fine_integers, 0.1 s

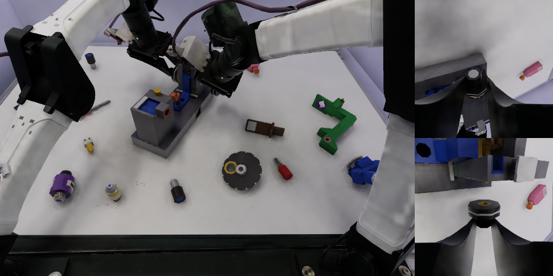R 432 -92 83, 62 23 -76, 76 -41 50, 24. L 517 55 87, 30 -16 -94, 82 -46 34, 33. Camera -85 -25 483, 64 -4 -76, -3 -100 3
43166,-9185,8274,22843,15959,10056,2375,51656,5467,8697,24405,14394,2495,3325

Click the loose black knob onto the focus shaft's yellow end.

43140,-9208,8251,22848,15960,10043,0,51449,5704,8527,24560,14467,2449,3280
